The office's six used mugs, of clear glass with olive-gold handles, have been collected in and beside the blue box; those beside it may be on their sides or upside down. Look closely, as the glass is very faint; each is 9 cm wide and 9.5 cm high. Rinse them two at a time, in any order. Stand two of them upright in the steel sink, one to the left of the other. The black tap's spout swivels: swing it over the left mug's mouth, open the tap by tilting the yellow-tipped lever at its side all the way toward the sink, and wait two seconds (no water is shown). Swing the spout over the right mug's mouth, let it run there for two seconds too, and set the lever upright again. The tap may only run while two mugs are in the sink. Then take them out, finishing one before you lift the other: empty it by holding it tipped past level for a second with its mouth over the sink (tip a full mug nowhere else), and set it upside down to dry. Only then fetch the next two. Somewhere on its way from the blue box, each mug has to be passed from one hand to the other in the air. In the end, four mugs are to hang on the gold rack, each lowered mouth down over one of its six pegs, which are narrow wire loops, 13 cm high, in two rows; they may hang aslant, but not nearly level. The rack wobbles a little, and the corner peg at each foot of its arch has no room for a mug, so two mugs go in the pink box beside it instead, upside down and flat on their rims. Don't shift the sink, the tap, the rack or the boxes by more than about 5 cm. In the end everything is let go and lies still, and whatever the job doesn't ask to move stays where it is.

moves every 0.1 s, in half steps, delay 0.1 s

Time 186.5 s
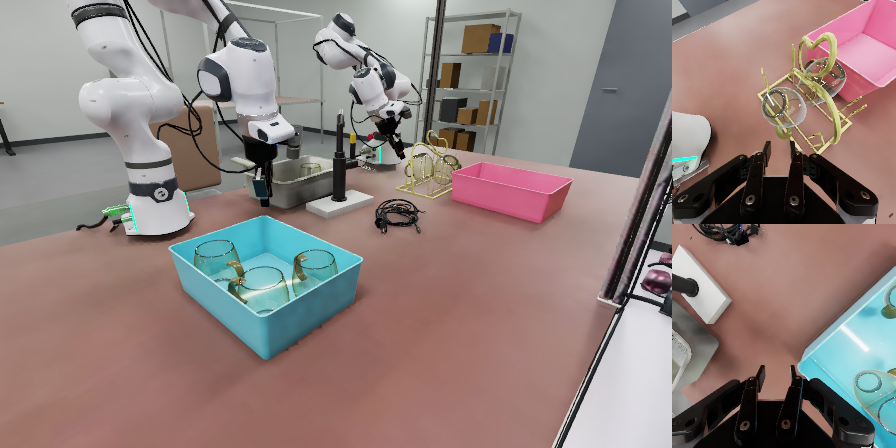C523 R453571456499598521502521402044e369432480 L564573596549586515518507402030e495463688

R466488407503504497500
R468488407503504497500
R468490407
R468494407503500497500
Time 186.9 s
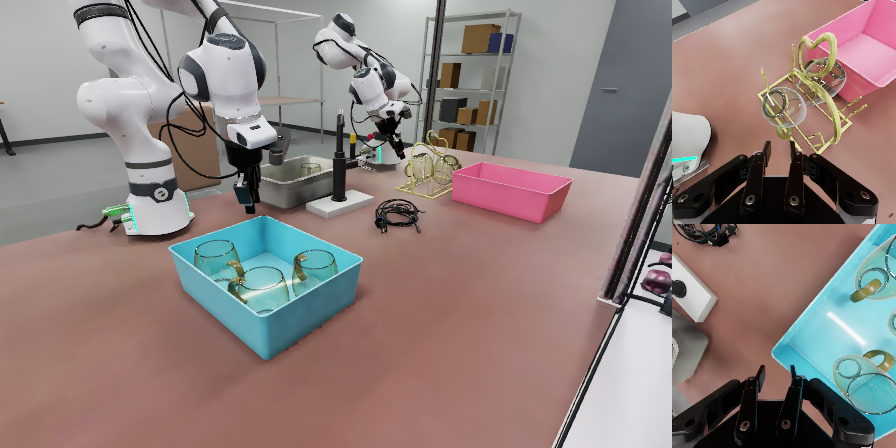C523 R447570441500597522497522403044e369432478 L564573596549586515518507402030e495463688

R468496405
R468500407504498499500
R471502412
R479504427
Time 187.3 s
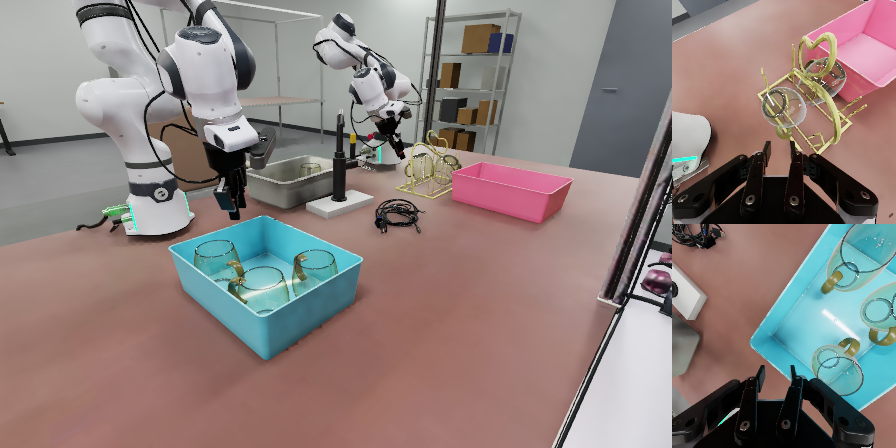C523 R442569430501597523495523403044e369432476 L564573596549586515518507402030e495463688

R481504437
R485504446
R487504452
R488502458
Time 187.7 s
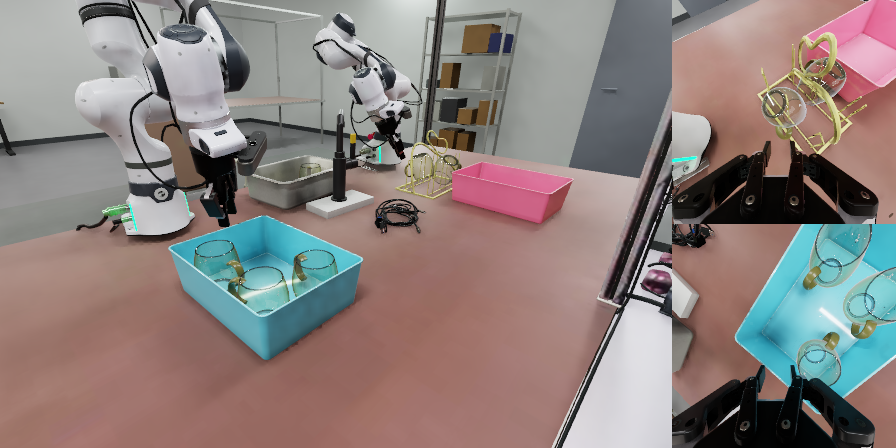C523 R439569422501597523494523403044e372432474 L564573596549586515518507402030e495463688

R489502463
R490502467502496500500
R491502469
R491502469
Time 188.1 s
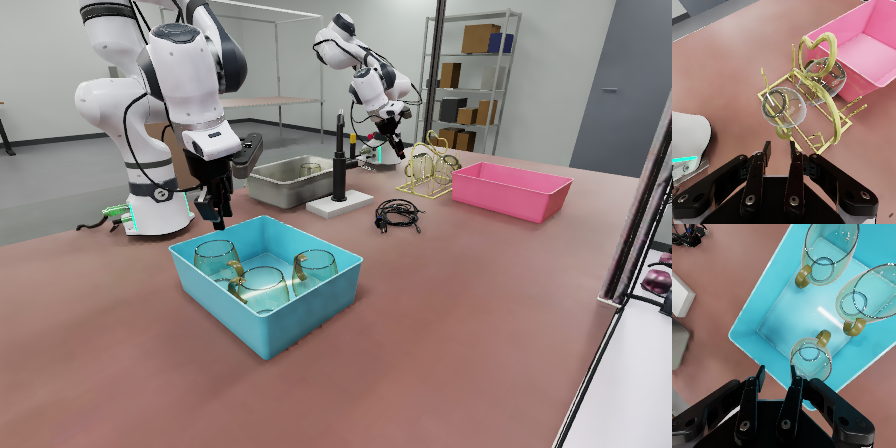C523 R438569419500597524494524403044e373432472 L564573596549586515518507402030e495463688

R488502468
R491502471
R493502477
R496500482
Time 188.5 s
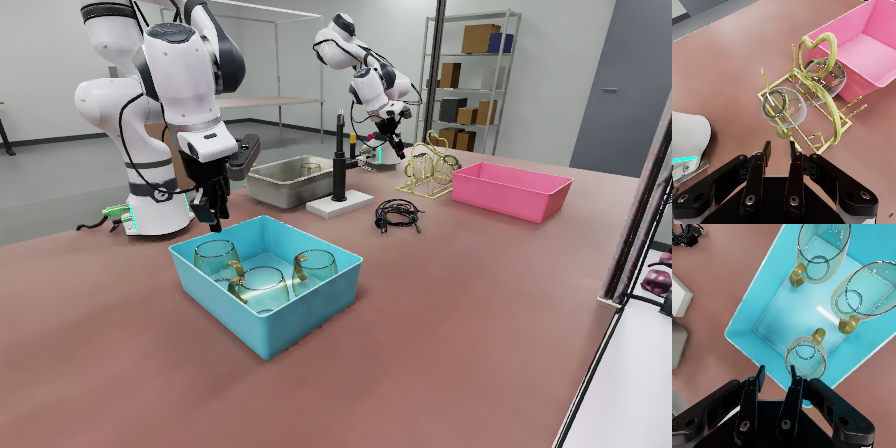C523 R437569416500597524493524403044e374432471 L564573596549586515518507402030e495463688

R496500484501494498500
R496500484501494498500
R496500484501494498500
R497502486
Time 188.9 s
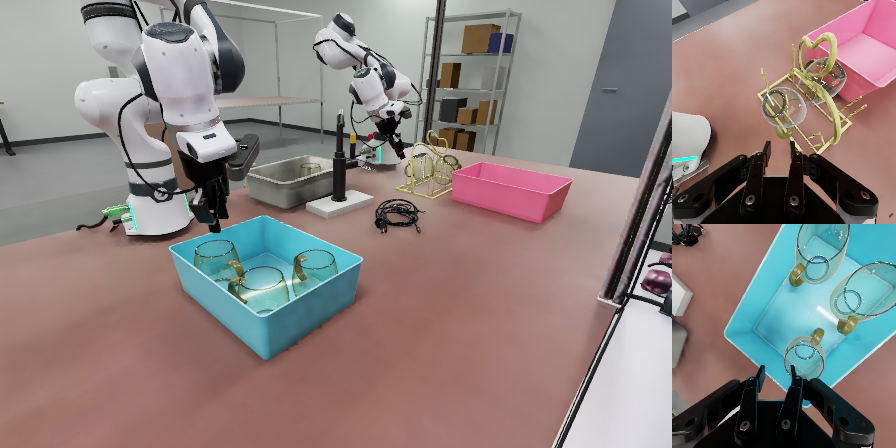C523 R437569416500597524494524403044e374432471 L564573596549586515518507402030e495463688

R498502492
hold
hold
R505500503
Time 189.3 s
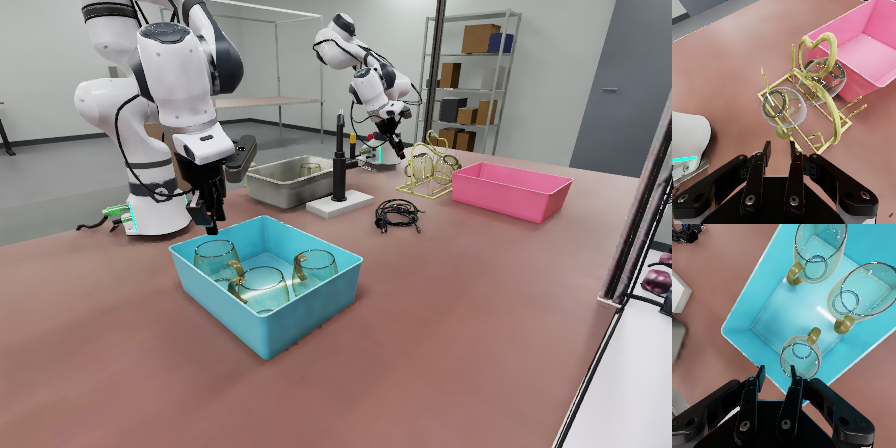C523 R436569414500597524496524403044e375432470 L564573596549586515518507402030e495463688

R505498503
R505498503
R503498503
R503498505
R503498505
R503498503
R503498503
R503498503
R503500503
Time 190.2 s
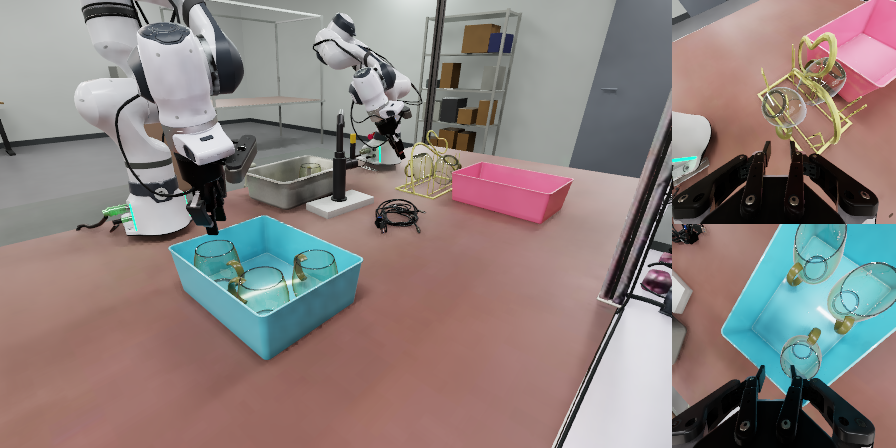C523 R436569414500597524496524403044e375432470 L564573596549586515518507402030e495463688

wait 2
R500506502
R500510502
R500526500
R500542500
R500556502
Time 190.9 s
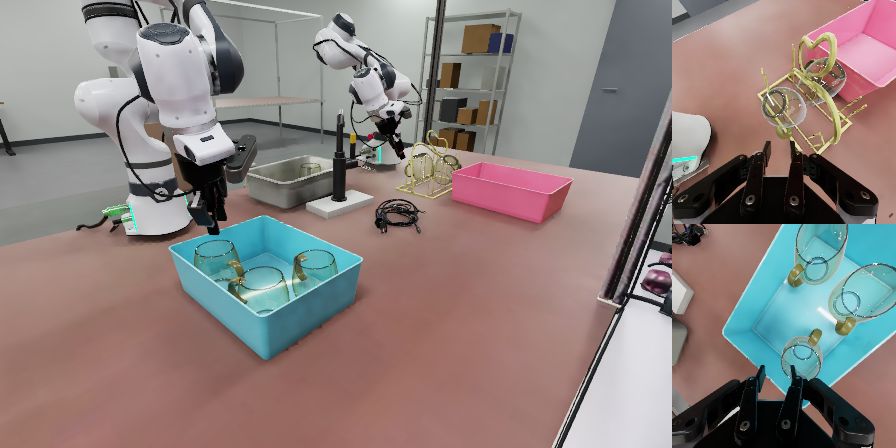C523 R437570415501597525496525403044e376432470 L564573596549586515518507402030e495463688

R499566504
R499562506
R500556508
R499548506
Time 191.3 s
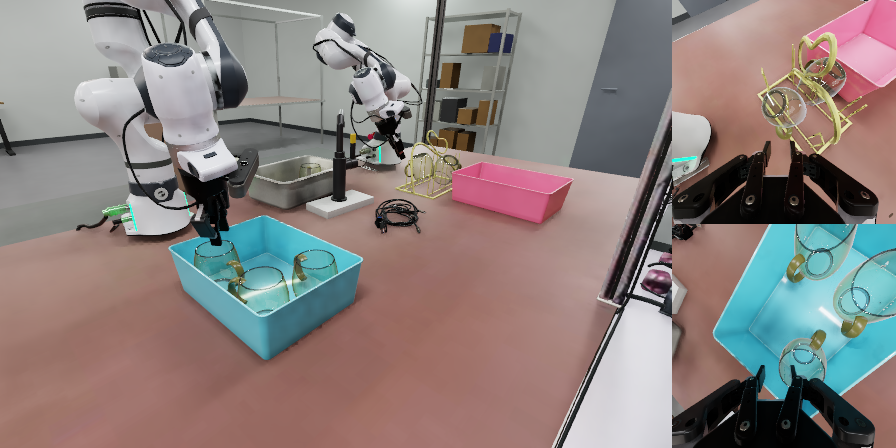C523 R437577416501597526496526403044e380433467 L564573596549586515518507402030e495463688

R499542506
R499532504
R497526503
R498520500
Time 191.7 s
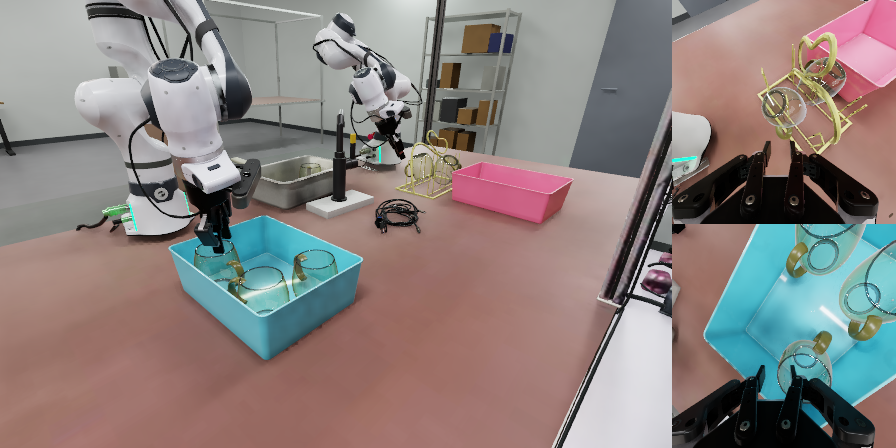C523 R437582417500597526496526404044e384434464 L564573596549586515518507402030e495463688

R498516500
R498514500
R498512500
R498512500
R498512500
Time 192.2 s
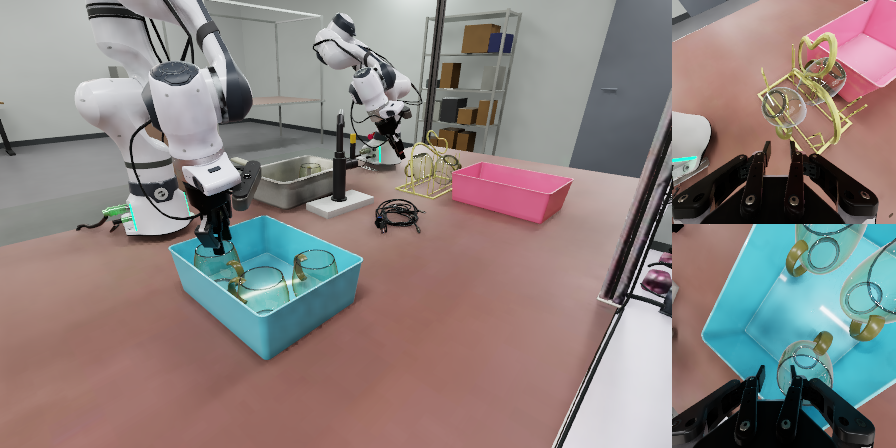C523 R437582417501597526496526403044e384434464 L564573596549586515518507402030e495463688

R496510501496500499460
R496508501498500500460
R498504500498500500460
R500500498500500500472
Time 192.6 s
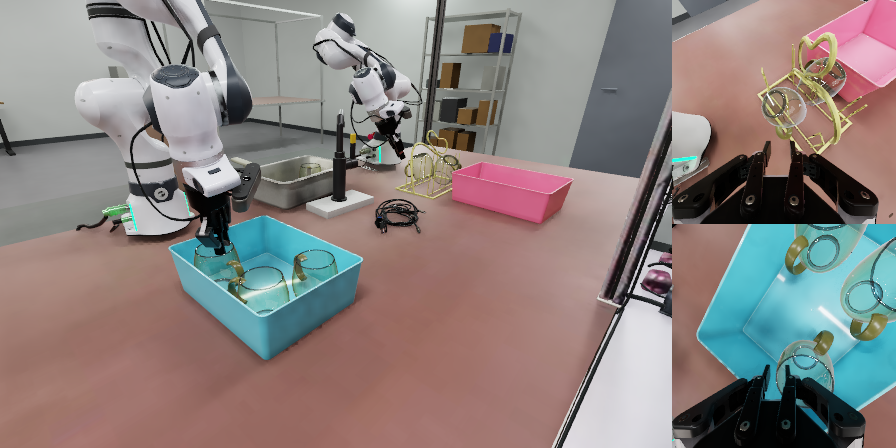C523 R437584417501597524496524403020e385434464 L564573596549586515518507402030e495463688

R501498498500500500488
R498500500500500500492
R498500500500500500493
R498500500500500500493
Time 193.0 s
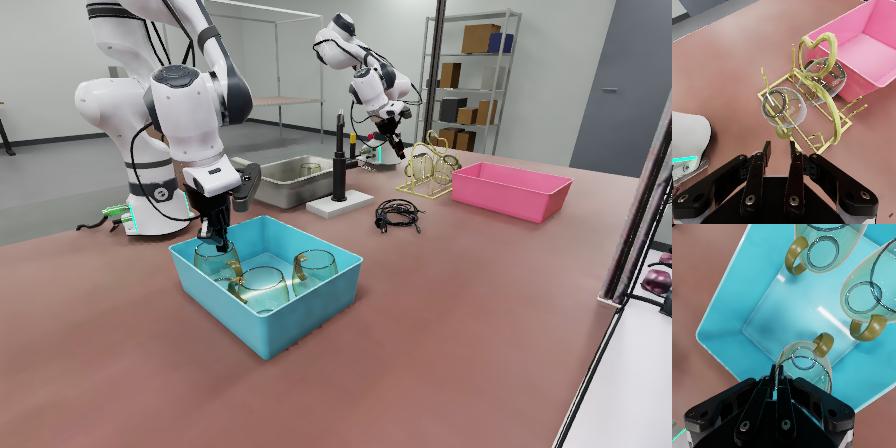C523 R437584417501597524496524403008e384434464 L564573596549586515518507402030e495463688

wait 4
R498492500
R498486500
R498466500
R498448500
R498424500
R499402496
R498392492
R496392491
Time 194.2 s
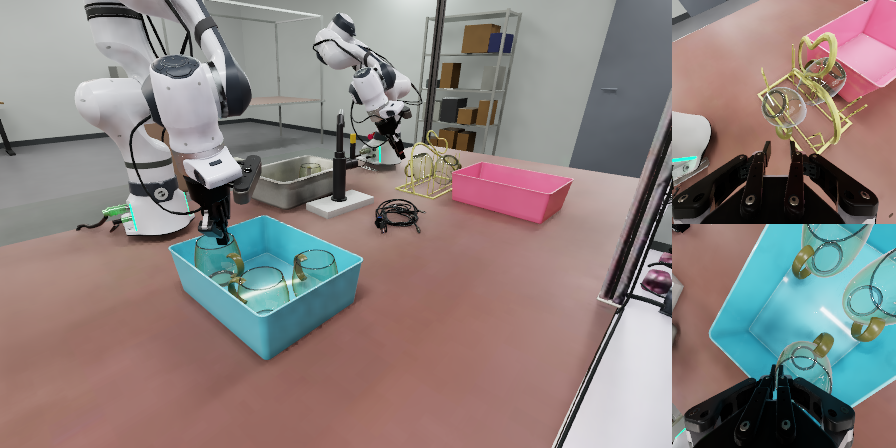C523 R438578418501597526498526403008e381433467 L564573596549586515518507402030e495463688

R493410489496504501493
R491428490497504503493
R489448490497504505493
R489462488495504505493
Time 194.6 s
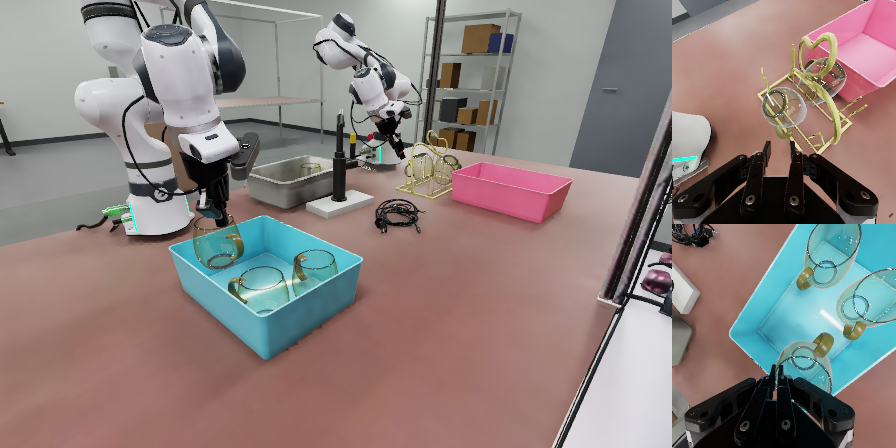C523 R438568418503597526498526403008e374432472 L564573596549586515518507402030e495463688

R491470488495504505493
R491470488495504505493
R491470488495504505493
R491470488495504505493
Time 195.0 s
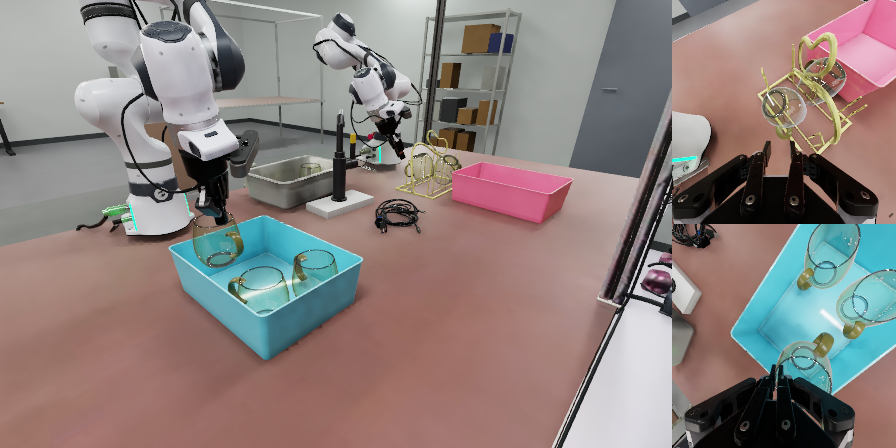C523 R438568418502597526498526403008e373432472 L564573596549586515518507402030e495463688

R493472489497504503493
R499478494
R500488498
hold
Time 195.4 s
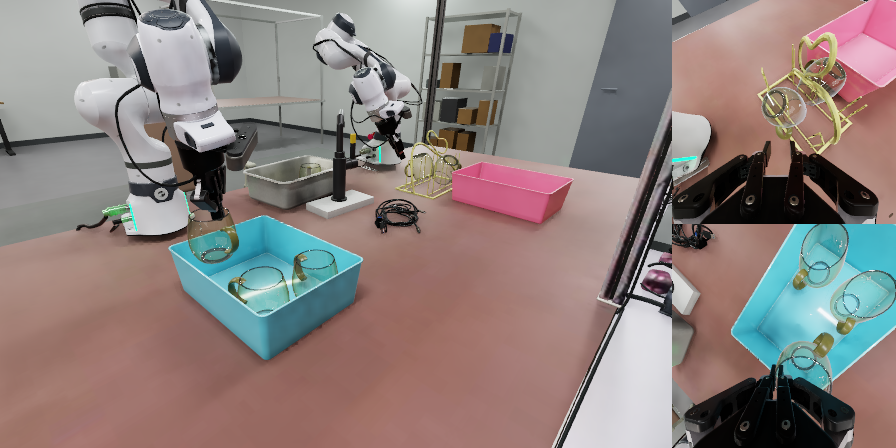C523 R437564416501597524496524403008e371432474 L564573596549586515518507402030e495463688

R500504502
R500506502
R498508500
R498508500
R498506500
R498506500
R498506500
R500506498
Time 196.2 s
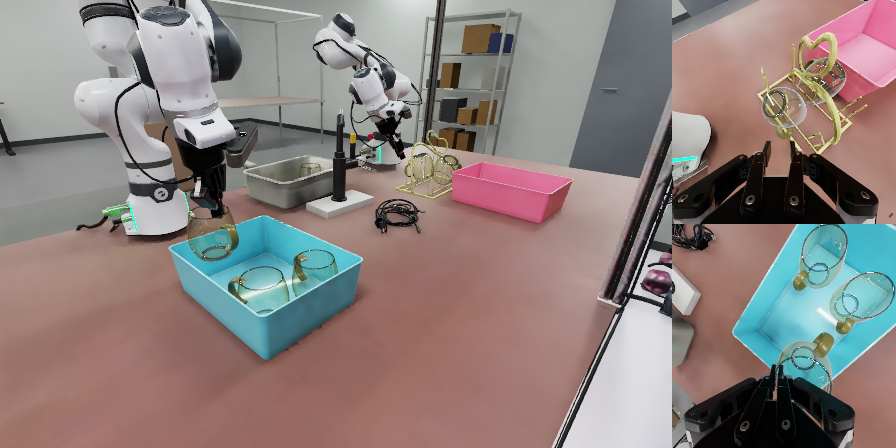C523 R437564417501597524496524403008e370432474 L564573596549586515518507402030e495463688

R500506498
R501504498
R501504498
R501504498
R503502495
R503502495
R503500495
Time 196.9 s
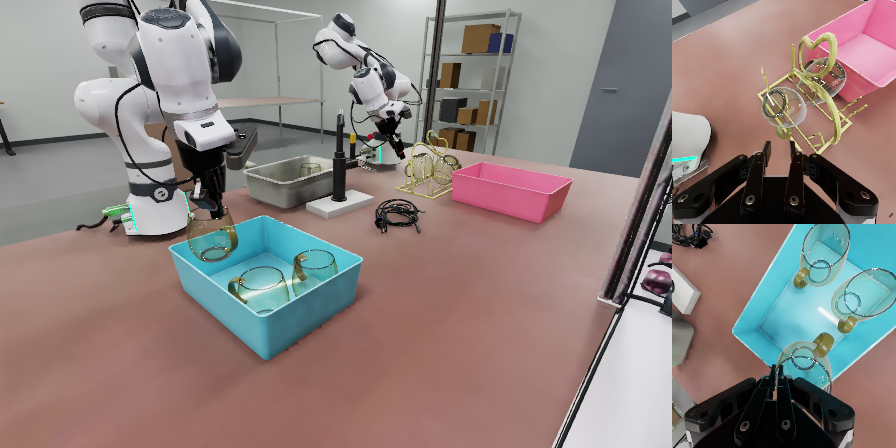C523 R437565417501597524496524403008e370432474 L564573596549586515518507402030e495463688

R503500495
R503498497
hold
hold
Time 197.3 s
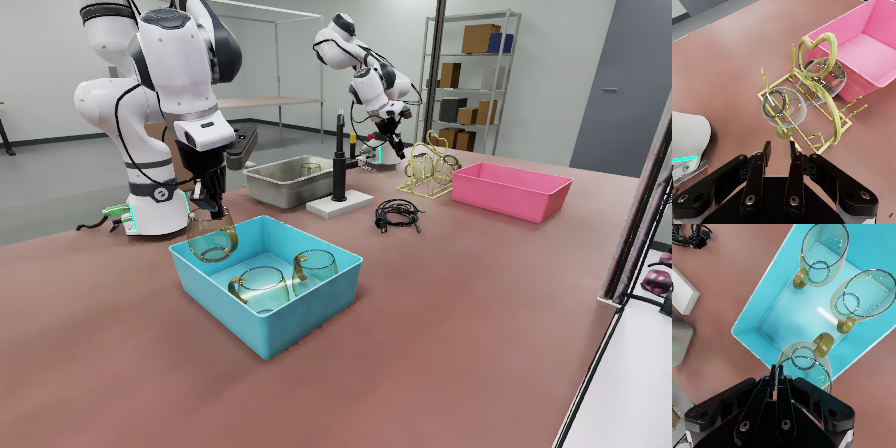C523 R437565417501597524496524403008e371432474 L564573596549586515518507402030e495463688

hold
R502490500
R502480500
R501456504
R501434512
R500422537500496500493
R500418562
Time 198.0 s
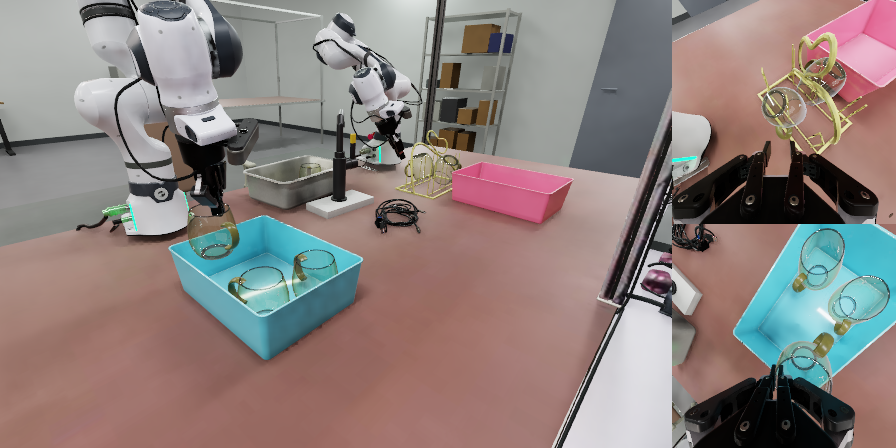C523 R438561416500597524497524403008e369432475 L564573596549586515518507402030e495463688

R500432586498494500493 Le493512504
R499448603498494499493 Le493514504
R497468612498492499493
R495482618500492498493
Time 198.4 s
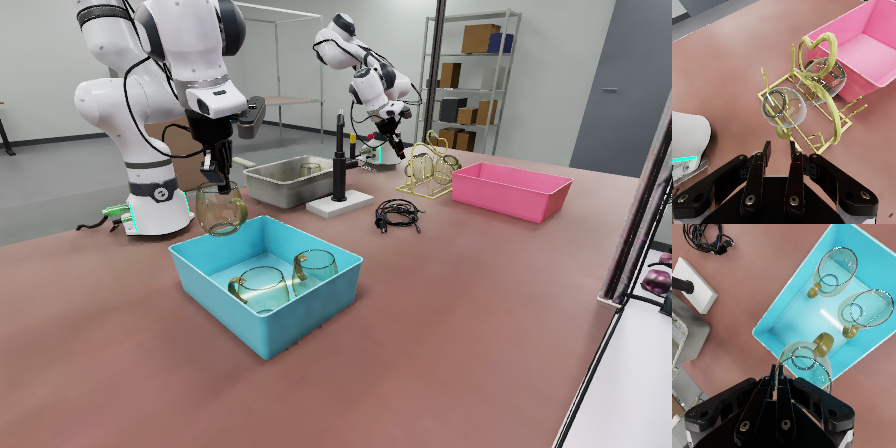C523 R440553424499597524500524403008e363433481 L564573596549586515518507402030e495463688

R495490618500492498493
R497492620501494498493
R499490619501496496493
R501488621503496495493
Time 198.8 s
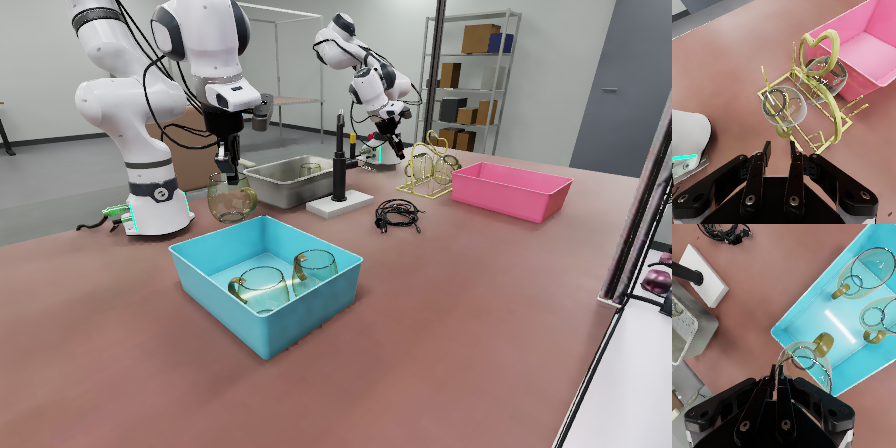C523 R441552438496597522506522403008e356434486 L563574596548587515518507402030e495464688

R501488621503496495493 L504496499
R501488621503494495493 L505496497e485526508
R500490621503494495493 L503496497e485524508
R499490619503496495493 L503496497
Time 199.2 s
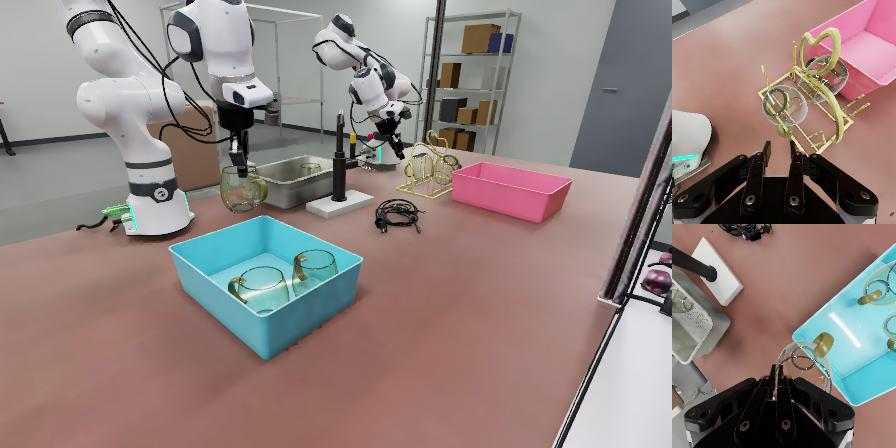C523 R443552455495598521511522403008e349436490 L563574596548586515518507402030e494465689

R499490617503496495493 L503496495
R496490616503496495493
R496490616503496495493 L495502497
R496492614505496495493 L494502499
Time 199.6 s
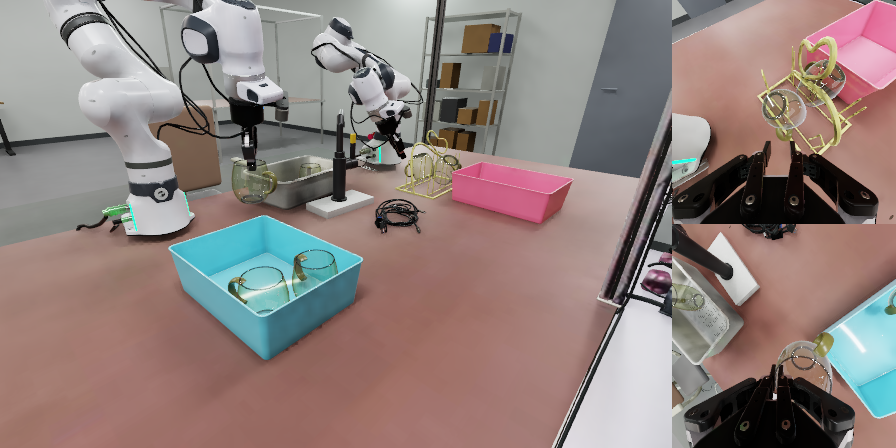C523 R445552470494598521516522404008e345438490 L564573596550586514517506402030e493468690

R495492612505496495493 L494502499
R497492610503494495493 L496502499e496506499
R498494607503496495493 L496502499e496508499
R500494607503496495493e466516504
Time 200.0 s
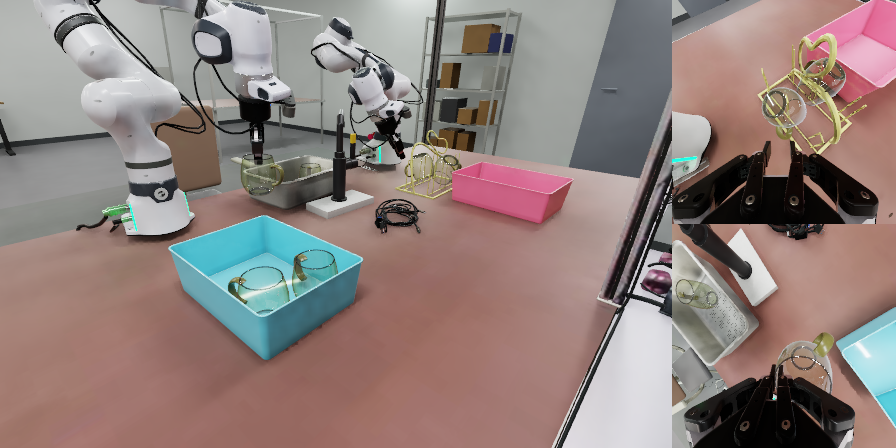C523 R445552483493598521520522405008e342439490 L564573596549586515518507402030e493468690

R502494606503496495493e472514502
R504492604503496493493
R506490603503496495493
R508488605503496495493
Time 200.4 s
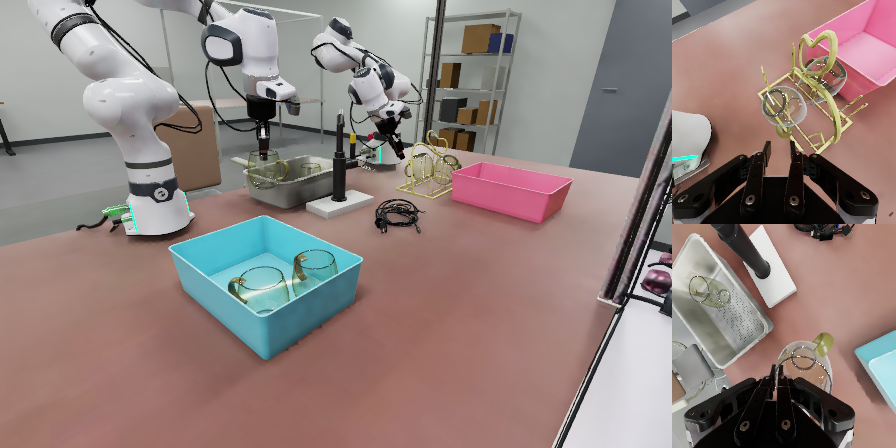C523 R446552497493598520525521406008e341439490 L563573596548586515518507402030e492468689

R508488607503496497493 L502490500
R510492606505496497493 L502480500
R513496608506496499493 L500456498e501516529
R513498610506496501493 L497432497499500504500e507514537
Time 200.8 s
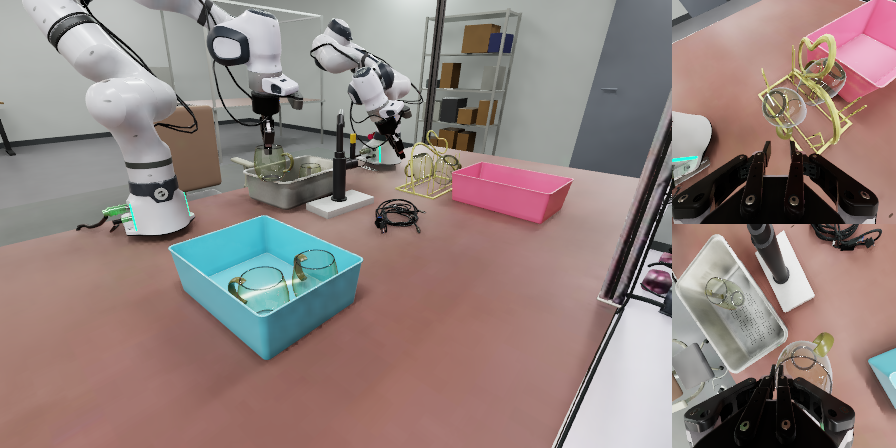C523 R447551511494598519530519407008e341440489 L564572596549586515518507402030e492469690

R513500610507496503493 L489414488495500514500
R514500612507496503493 L481406480493502522500
R514500614507496504493 L473420473491502533500
R514500614507496504493 L468438470491500541500
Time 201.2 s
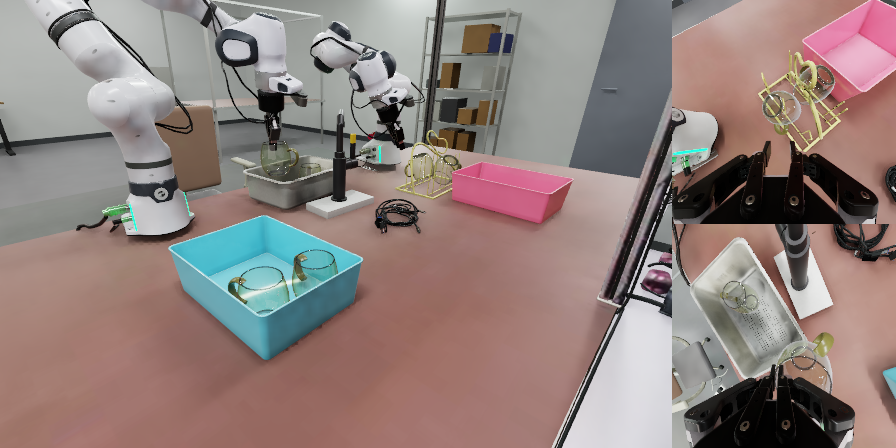C523 R448551524494598518535519408008e345438489 L561562592541591512518505402030e492471692

R512500614507496504493 L466462469491498547500
R512500614507496503493 L459482466492498555500
R512508612507496503493 L452498462494496561500
R511516608505496505493 L450504460494496563500
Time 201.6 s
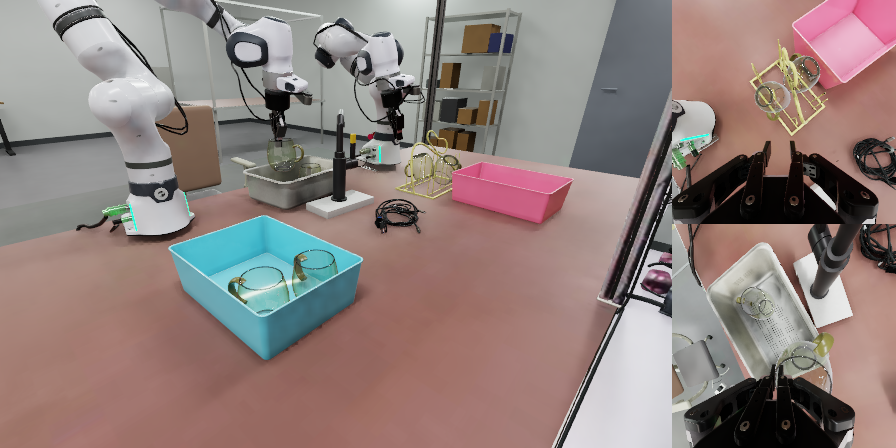C523 R450552541494598518540519410008e354435490 L556553585519598503515500401030e496464691

R509536599505496505493 L451504456495494565500
R508554586505496505493 L452504454495494565500
R506572562503498505493 L454502453497494564500
R506586542 L456502453497494564500
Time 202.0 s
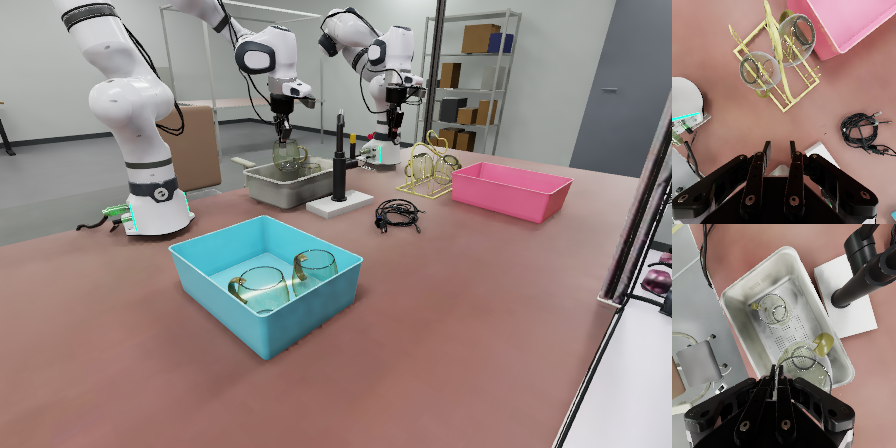C523 R451558553493598519543520412008e366434491 L548551578491600497514498401030e503453685

R505592523 L456502453497494564523
R505596513 L456502453497492566523
R503596505 L457502455497492566522
R500594500 L457502455497494566509
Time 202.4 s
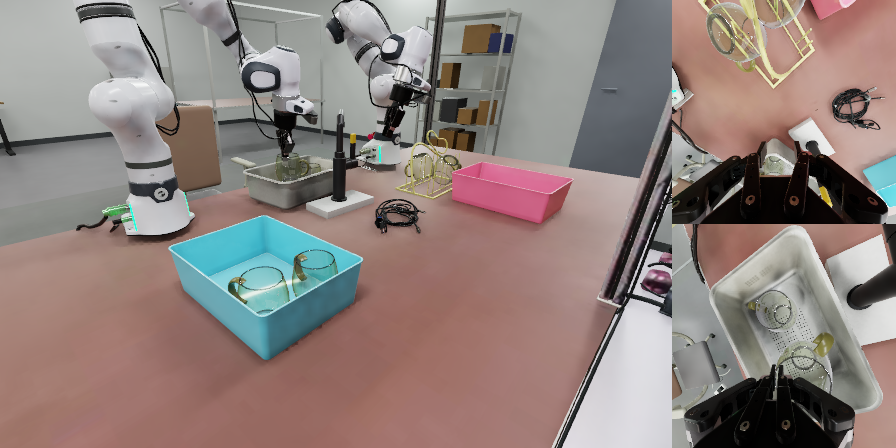C523 R452569556492598520544521413008e379433492 L542549571468594491514496401049e512444677

R498578499 L459502456499494566500
R495560497 L459502456499494566500
R495540497 L460504454499494566500
R497524495 L460504454499494566500
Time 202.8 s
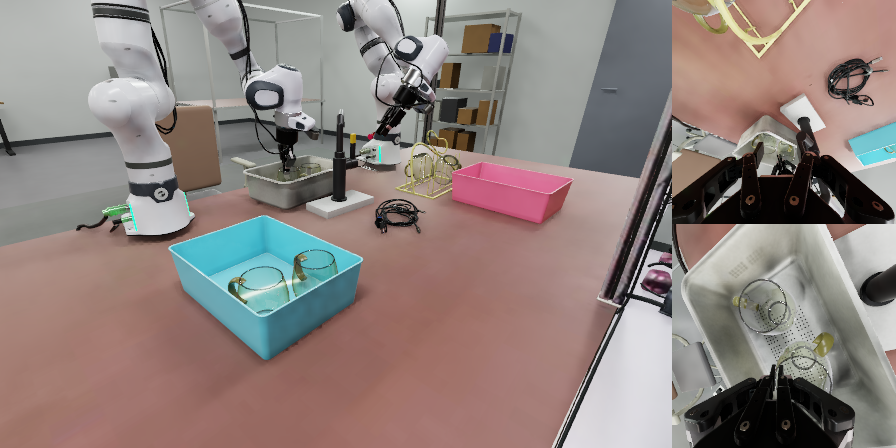C523 R452581557490597520543523413008e393435492 L535546563440579485516493401053e527436667

R497512495 L460504454501494567500
R498506492 L461506456501494567500
R498504492 L463506455501496566500
R498504492 L468510460502496561500
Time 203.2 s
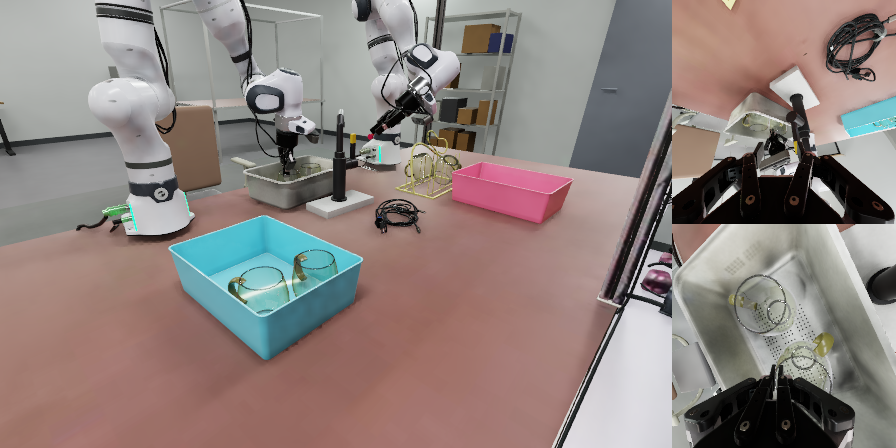C523 R452583557490597520543523413008e396436492 L528543556421558481517491402053e543431657

R498504492 L474512469506496552500
R498504492 L478516474507496546500
R496504493 L481518482507496539500
R496504493 L483518488508496535500
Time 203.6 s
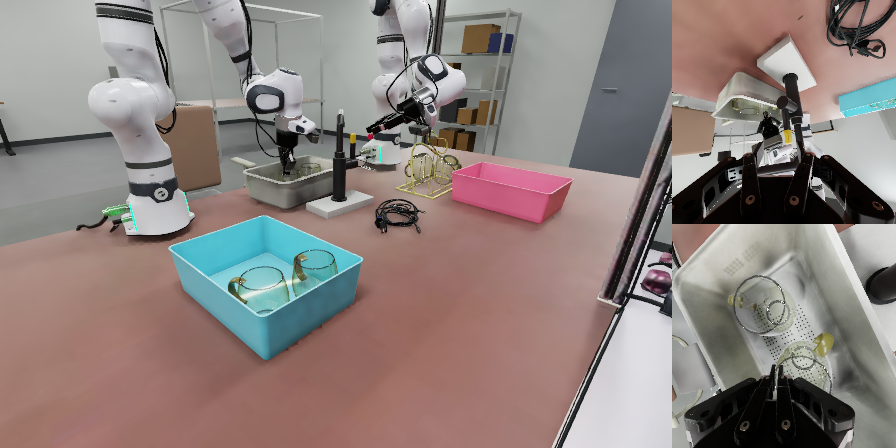C523 R452583557490597520542522412008e396436492 L525541551412542479519490402053e557431649

R497502495 L486520491509496531500
R497502495 L486522493511498528500
R497502495500500498537 L486524495511498528500
R497502495500500498537 L486524495511498528500
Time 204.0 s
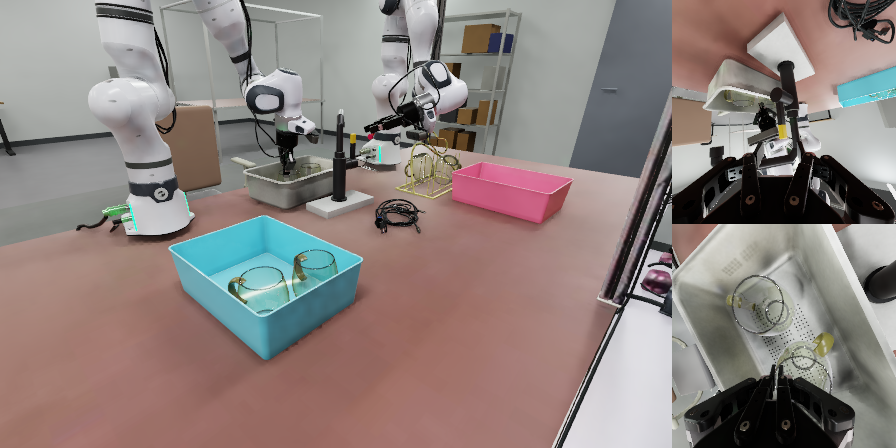C523 R452583557491598520542522412008e396436492 L523540548408532478520490402053e565432645

R495502495500500500537 L489528498512496524500
R495500497500500500525 L493530504515498519500
R498498500500500500512 L496532507516498515500
R500496502 L496530511515498511500
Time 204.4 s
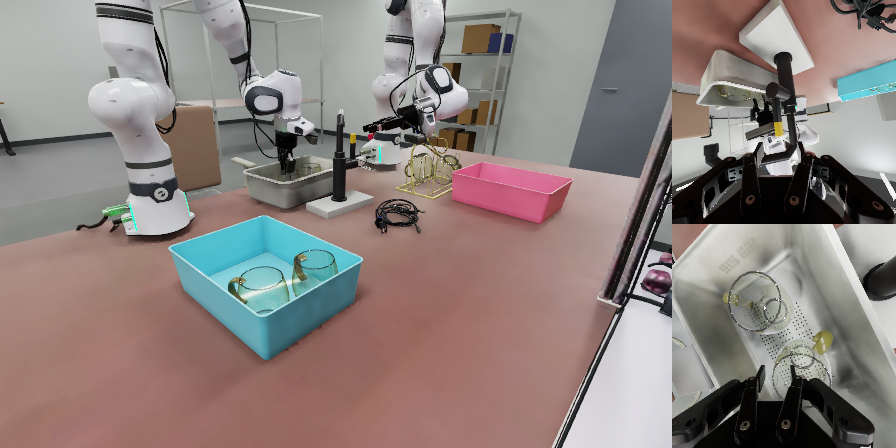C523 R452584556491598520542522412044e396436492 L522539546406526478520490403053e571434642

R500496502 L497532513515498511500
R500496502 L497532515514498509500
R500496502 L497532515514498509500
R500496502 L495528514514500507500
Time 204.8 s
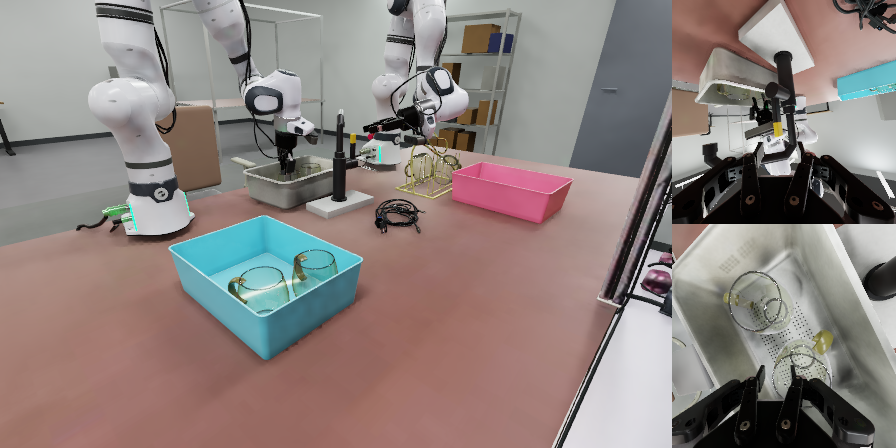C523 R452584556491598520542522412044e396436492 L522540546406524477521491403053e573435641

R500496502 L494524512511500504500
R502496501 L496516509506502501500
R502496500 L497508507
R502496500 L499504504501504496500
